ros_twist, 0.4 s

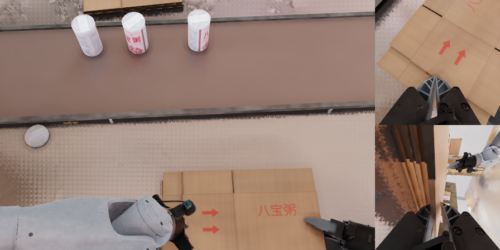R 288 -290 49, 41 89 -18, 1 19 98, 9. L 298 21 54, 19 -29 -94, -84 -54 0, 0. Camera 161 11 941, 41 -2 -91, -5 -100 0

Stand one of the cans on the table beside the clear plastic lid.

right_twist: {linear: {x: 0.000, y: 0.010, z: 0.109}, angular: {x: 0.02, y: 0.00, z: 0.02}}
right_gripper: {position: 0.000}
left_twist: {linear: {x: 0.021, y: 0.081, z: 0.088}, angular: {x: 0.00, y: 0.00, z: -0.01}}
left_gripper: {position: 0.000}
